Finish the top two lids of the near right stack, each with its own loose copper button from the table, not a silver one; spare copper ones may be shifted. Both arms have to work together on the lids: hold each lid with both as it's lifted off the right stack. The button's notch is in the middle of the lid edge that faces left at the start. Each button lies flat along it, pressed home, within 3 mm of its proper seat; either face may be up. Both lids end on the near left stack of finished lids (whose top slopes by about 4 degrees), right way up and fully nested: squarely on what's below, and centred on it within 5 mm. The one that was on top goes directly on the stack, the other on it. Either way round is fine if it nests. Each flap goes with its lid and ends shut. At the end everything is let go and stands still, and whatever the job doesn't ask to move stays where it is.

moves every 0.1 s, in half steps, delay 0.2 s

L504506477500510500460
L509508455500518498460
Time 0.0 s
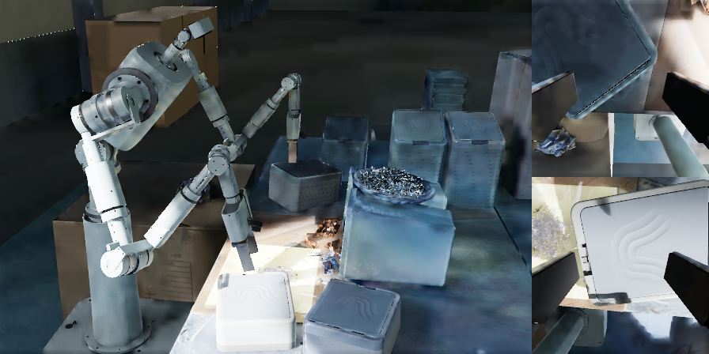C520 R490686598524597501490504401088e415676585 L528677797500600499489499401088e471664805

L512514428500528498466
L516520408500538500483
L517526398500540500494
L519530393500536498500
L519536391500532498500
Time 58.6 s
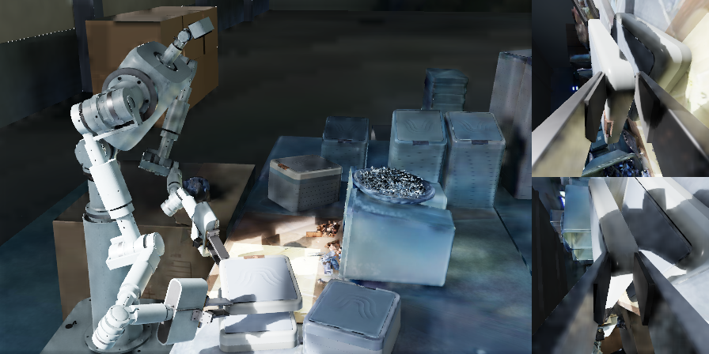C520 R477700568568534565473594479022e421676603 L470698624548535420483594531028e405678770

R567458636498470498527 L507464620498472502490e386484544
R566454626500468500514 L509468622498470502490
R562452612500468500500e523490530 L513474621500470502490
R546464577500484500500e500498520 L516478615500468502490
R525480546 L520478611500468500490e422466518
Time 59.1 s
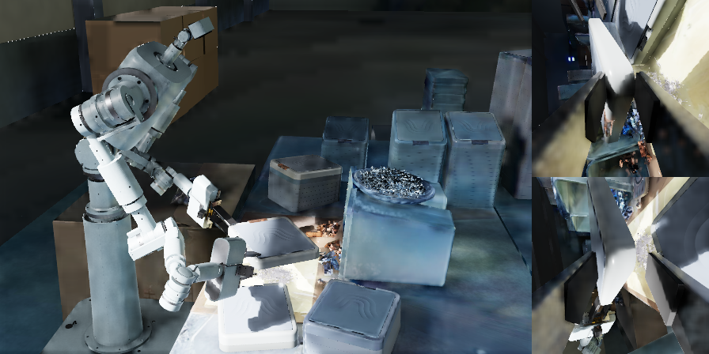C520 R494687603547534581482594472048e430674620 L474686656568534435475594523028e380676783

R511490527 L522482608500470502490e429466514
R508494515 L524488608500468502490
R505498506e477512488 L525488606500466500490
Re470514481 L525488604500466500490
R496504500 L531488603500466500490
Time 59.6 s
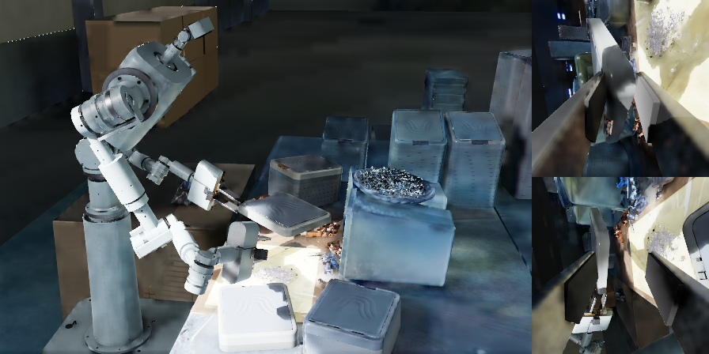C520 R500683613543534584483594471048e430673624 L480681687585535459468594514028e363668788

L533488603500466500490
L537488603500466500490
Re480508484 L539486600500464502490
Re476510480 L543484598500464500490
R496502498 L546484596500464500490e534520482
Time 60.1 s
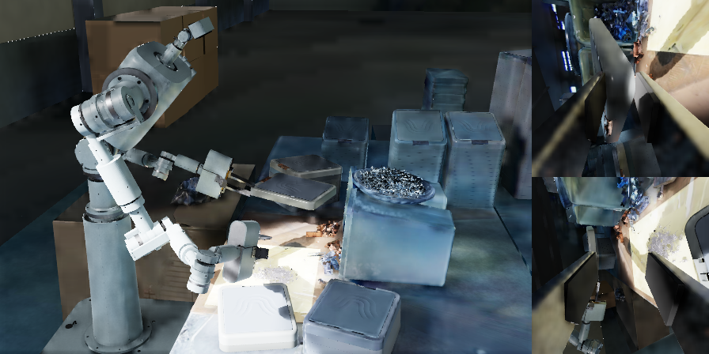C520 R500683613544534583483594471048e426675623 L489678716593535490465594503028e359665788

L550484595500464500490e552530482
L556480593500464498490
L556482593500464500490
Re478508482 L556482591500464500490e581534471
Re476508482 L558482588500462500490e606544479
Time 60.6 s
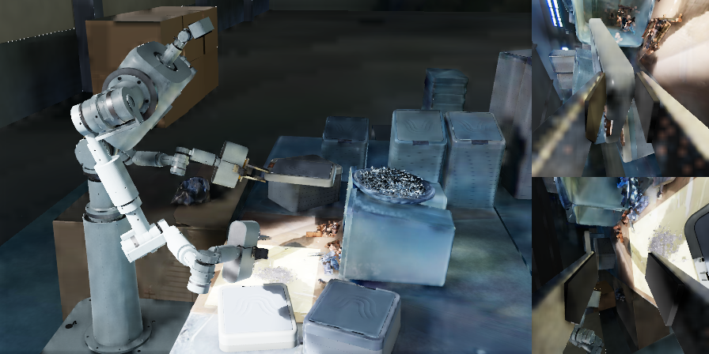C520 R499683613543534583483594471048e424676621 L502674742591536522465593491028e367668779

L563476584502462500490
L561482584500460502490
L561486582500458502490e652534490
L565486578500456504490e673526500
Re482506486 L568484573500456504490
